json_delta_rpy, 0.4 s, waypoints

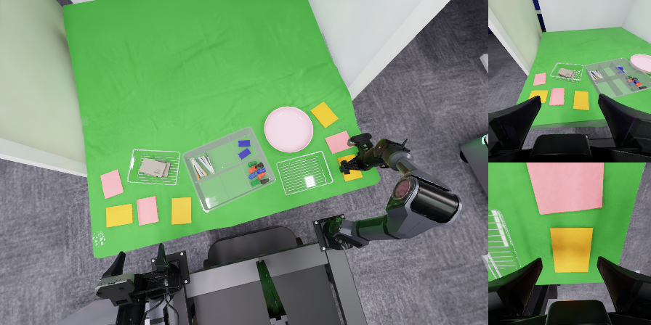R 207 -472 37, 0 0 -100, 0 -100 0, 94. L 108 298 252, 86 -3 -52, -5 -100 -3, 100. Camera 142 -2 884, 22 -6 -97, -24 -97 0

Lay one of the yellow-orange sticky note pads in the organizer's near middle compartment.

{"right": {"position": {"x": -0.5, "y": 0.0, "z": -26.1}, "rotation": {"roll": -0.4, "pitch": -0.3, "yaw": -0.5}}, "left": {"position": {"x": 0.0, "y": -0.1, "z": 0.2}}}
